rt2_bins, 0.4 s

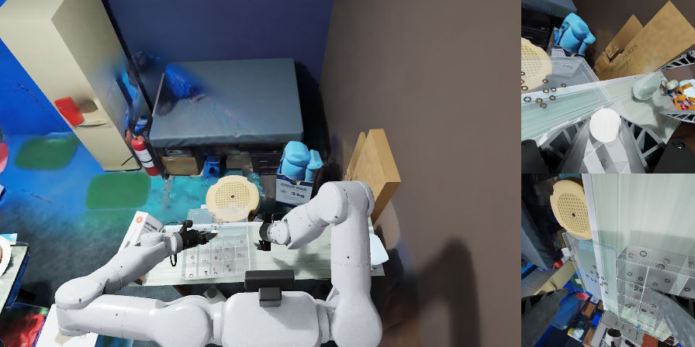R 385 46 139, 37 52 -77, -91 3 -42, 82. L 377 213 135, 43 -72 -54, -43 -69 58, 30. Camera -133 9 1284, 57 1 -82, -2 -100 -2

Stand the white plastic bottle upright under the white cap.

0 137 92 121 71 141 124 1 128 128 128 128 128 128 255
